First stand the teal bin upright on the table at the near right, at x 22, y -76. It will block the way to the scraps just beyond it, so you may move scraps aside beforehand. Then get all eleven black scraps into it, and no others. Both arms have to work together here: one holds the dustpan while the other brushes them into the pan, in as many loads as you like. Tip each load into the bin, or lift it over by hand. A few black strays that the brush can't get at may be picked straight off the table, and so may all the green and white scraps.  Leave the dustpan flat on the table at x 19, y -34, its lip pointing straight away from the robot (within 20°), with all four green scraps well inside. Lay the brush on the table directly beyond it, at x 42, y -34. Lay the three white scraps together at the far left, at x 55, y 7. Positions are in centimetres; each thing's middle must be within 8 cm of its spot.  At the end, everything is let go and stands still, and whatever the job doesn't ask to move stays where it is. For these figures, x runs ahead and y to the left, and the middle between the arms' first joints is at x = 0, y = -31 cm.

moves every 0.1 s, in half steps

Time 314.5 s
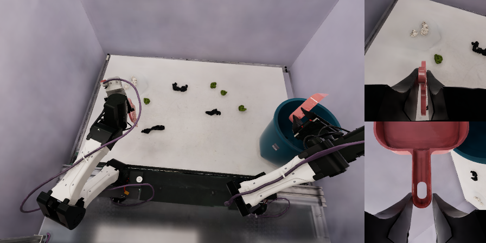C562 R601641338517551584453579462026 L438674373477526594596488527008

R487504489476476456490 L484566427500494498500
R485506487476472452490 L482576429502492500500
R491508485476472450490 L486576449502492504500
R491508485476472448490 L491574467501490508500
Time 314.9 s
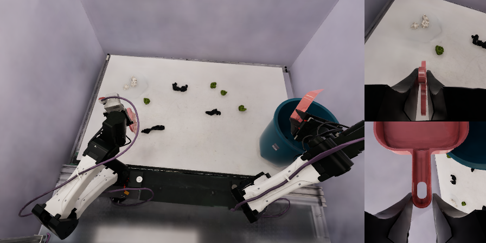C562 R598642338515555582471582450026 L437680363478522595596485525008

R491510485476470448490 L493568485491490513500
R493508483476470446490 L493556493487490513500
R499506482478472446490 L492538499487488511500
R505506482478472446490 L492540501485490513500
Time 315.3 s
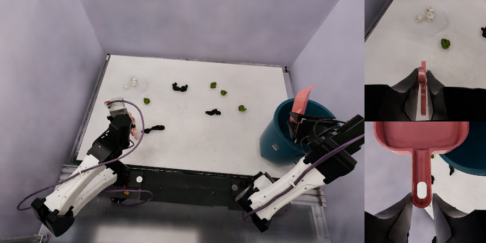C562 R594644337514561578501579438026 L437688362475526593596492528008

R509504483480472445490 L494534498487492511500
R513504483482472445490 L494524496491494509500
R513502483481472443490 L494516494494494504500
R513500483481472443490 L494512494496496504500
